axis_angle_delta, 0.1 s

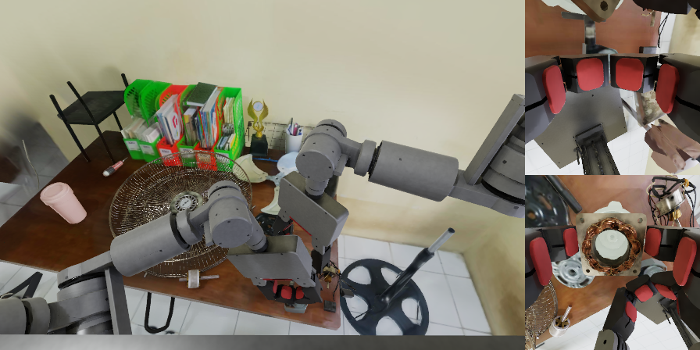R 527 -107 77, 0 4 -100, -75 -66 -3, 84. L 401 -106 37, -9 -40 -91, -23 -88 41, 0. Base. Camera 133 -3 799, 72 1 -70, 0 -100 0

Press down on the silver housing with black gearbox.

right position: 0.0 -0.1 -0.2; rotation: 0.20 0.14 0.97 0.2; gripper: 6.6
left position: 0.0 0.0 0.0
